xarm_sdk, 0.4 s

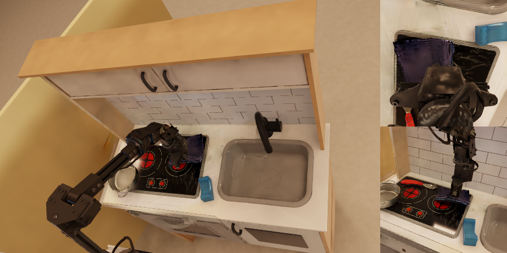R 317 -71 127, 0 0 -100, -98 -19 0, 9. Camera 6 -499 914, 41 43 -80, 21 -90 -38
arm.set_servo_cartesian([316.5, -70.6, 127.1, -179.9, 0.2, -78.8])
arm.set_gripper_position(134)

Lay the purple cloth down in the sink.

arm.set_servo_cartesian([312.4, -101.6, 201.1, -180.1, 0.2, -62.6])
arm.set_gripper_position(0)
